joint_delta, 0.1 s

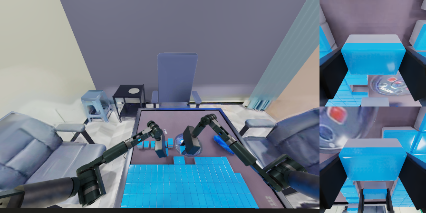R joints -56 74 56 -85 46 96 125, 514 -157 88, 0 29 -96, -100 0 0, 51. L joints -119 -108 145 -68 -23 84 -150, 510 -36 64, 0 -29 -96, 100 2 0, 51. Torso joints 84. Base. Camera 101 -2 769, 80 0 -61, 0 -100 0

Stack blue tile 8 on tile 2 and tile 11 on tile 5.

R539561492589471480486494 L486540468487473506541495 B500500500
